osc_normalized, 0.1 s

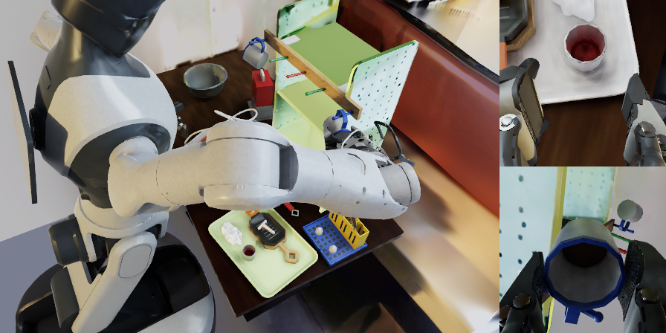R 455 -263 430, 32 88 -35, -95 28 -17, 58. L 197 259 60, 23 -78 -58, -96 -29 0, 60. Camera -40 -735 1077, 31 57 -76, 88 -47 0

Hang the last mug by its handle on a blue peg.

[0.000, 0.000, 0.000, 0.000, 0.000, 0.000, 0.61, 0.000, 0.000, 0.000, 0.000, 0.000, 0.000, 0.01]
